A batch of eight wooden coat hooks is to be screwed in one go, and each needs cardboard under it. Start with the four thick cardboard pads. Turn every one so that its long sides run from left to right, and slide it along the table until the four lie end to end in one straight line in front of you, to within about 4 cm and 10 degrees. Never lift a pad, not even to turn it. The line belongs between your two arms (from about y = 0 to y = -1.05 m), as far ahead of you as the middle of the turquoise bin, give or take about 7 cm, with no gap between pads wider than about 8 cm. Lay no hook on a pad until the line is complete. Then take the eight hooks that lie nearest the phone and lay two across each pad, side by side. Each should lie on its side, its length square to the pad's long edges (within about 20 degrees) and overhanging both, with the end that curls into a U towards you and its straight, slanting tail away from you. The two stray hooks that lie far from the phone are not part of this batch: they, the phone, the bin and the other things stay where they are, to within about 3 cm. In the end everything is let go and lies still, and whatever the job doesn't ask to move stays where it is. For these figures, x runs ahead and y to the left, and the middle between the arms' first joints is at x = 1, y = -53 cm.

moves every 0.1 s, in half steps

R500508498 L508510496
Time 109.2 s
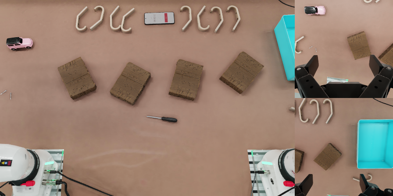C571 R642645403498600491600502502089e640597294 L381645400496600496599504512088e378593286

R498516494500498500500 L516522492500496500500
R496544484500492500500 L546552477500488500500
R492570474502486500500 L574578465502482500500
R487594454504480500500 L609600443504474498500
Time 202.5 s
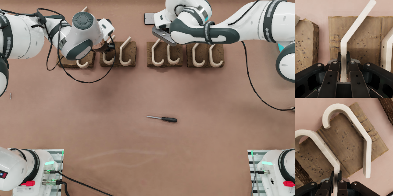C571 R527745407500600500419500559010e610637328 L444745397501597524600500499010e396606306

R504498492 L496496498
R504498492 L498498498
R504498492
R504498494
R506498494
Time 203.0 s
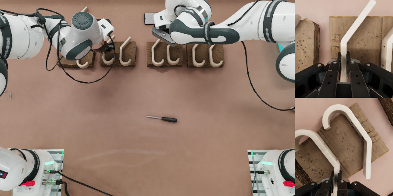C571 R527746407500600500419500559010e610637328 L444745397500597524600500499010e396606306

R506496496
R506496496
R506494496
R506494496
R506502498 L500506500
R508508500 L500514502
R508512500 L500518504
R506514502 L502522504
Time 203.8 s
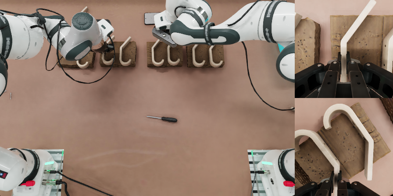C571 R527746407500600500419500559010e610637328 L443745396500597524600500499010e396606306

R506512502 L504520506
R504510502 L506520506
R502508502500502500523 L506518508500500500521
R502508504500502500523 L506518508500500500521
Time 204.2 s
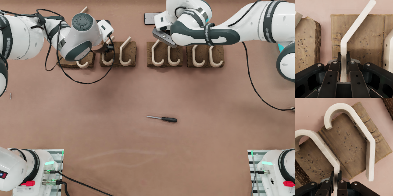C571 R528747406500600500419500558015e610637329 L443745396500597524600500499014e396606306

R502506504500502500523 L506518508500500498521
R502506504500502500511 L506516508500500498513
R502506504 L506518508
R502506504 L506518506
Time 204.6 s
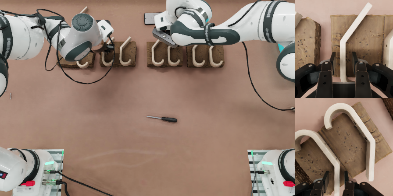C571 R528747407500600500419500559033e610637329 L443745396500597524600500499031e396606306

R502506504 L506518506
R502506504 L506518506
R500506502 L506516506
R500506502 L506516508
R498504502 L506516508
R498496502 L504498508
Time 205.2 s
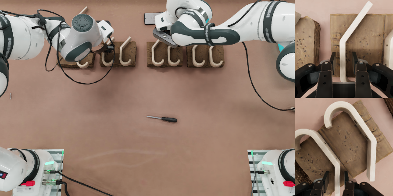C571 R528748407500600499419500559033e610637329 L443746396500597524600500499031e396606306

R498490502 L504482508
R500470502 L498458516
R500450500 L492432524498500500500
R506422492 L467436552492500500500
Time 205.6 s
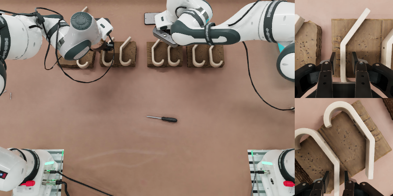C571 R528746408500600500419499559033e611636328 L442742398500597526600500500031e395605305

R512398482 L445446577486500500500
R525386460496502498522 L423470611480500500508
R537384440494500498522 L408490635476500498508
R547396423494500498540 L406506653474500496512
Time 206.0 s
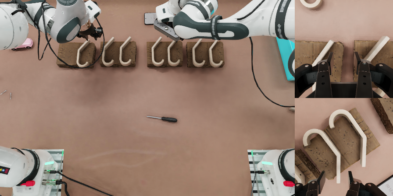C571 R529731407499600502419498559051e613628325 L427734412497598520600503501039e390606308

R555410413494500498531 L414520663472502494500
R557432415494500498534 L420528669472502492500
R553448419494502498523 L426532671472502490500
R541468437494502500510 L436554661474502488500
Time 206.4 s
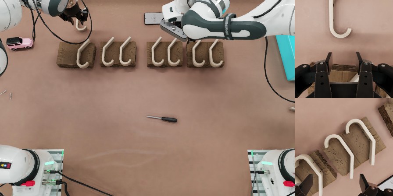C571 R536722398501600501419500559089e619617318 L409734434494599510600506503043e386618322

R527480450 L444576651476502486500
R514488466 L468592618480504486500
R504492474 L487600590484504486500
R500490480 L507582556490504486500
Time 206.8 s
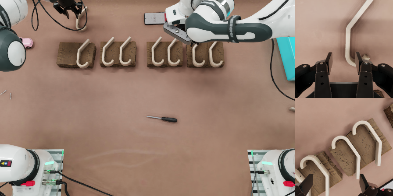C571 R539721395502600501419501559089e621614316 L399743448494600503600506503043e383637335

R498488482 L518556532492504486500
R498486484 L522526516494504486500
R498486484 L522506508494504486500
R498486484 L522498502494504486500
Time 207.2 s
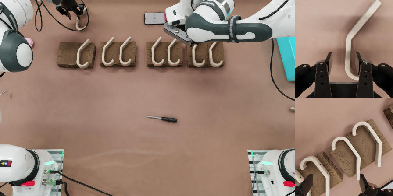C571 R538721394501600500420501559089e621614315 L399750453494600503600505503043e383646338

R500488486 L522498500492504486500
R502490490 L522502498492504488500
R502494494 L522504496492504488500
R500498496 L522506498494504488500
